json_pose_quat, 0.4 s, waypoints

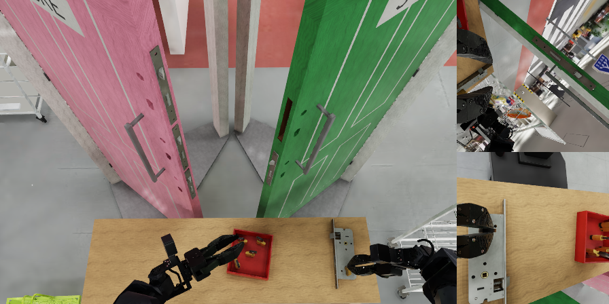R 326 -407 -92, 5 53 -84, 99 -10 0, 6. L 393 -38 44, 46 -89 -6, -64 -38 67, 42. Camera 149 -3 1148, 44 -1 -90, -4 -100 0
{"right": {"position": [0.326, -0.407, -0.092], "rotation": [0.188, -0.714, -0.642, -0.207], "gripper": 0.006}, "left": {"position": [0.393, -0.038, 0.044], "rotation": [0.542, 0.717, -0.132, 0.417], "gripper": 0.042}}

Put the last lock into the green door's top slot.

{"right": {"position": [0.326, -0.406, -0.081], "gripper": 0.000}, "left": {"rotation": [0.542, 0.718, -0.132, 0.417], "gripper": 0.043}}
